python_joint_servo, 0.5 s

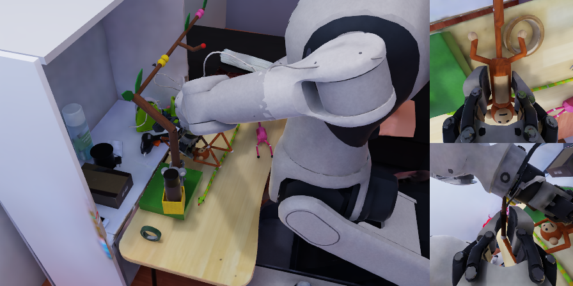R joints -83 -45 36 -77 -14 -54 -7, 335 -66 169, 38 92 12, 62 -16 -77, 8. L joints 27 -96 27 -52 -35 31 -24, 420 -58 44, 20 -19 -96, -23 -96 14, 33. Camera 53 802 957, 22 -69 -69, -95 -30 0
right.servo_j([-1.454, -0.784, 0.623, -1.351, -0.249, -0.942, -0.124])
right.gripper.move(0.008)
left.servo_j([0.467, -1.667, 0.466, -0.913, -0.610, 0.545, -0.418])
left.gripper.move(0.033)

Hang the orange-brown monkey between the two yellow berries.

right.servo_j([-1.370, -0.701, 0.463, -1.435, 0.337, -0.841, 0.203])
right.gripper.move(0.000)
left.servo_j([0.441, -1.645, 0.455, -0.969, -0.615, 0.574, -0.408])
left.gripper.move(0.000)
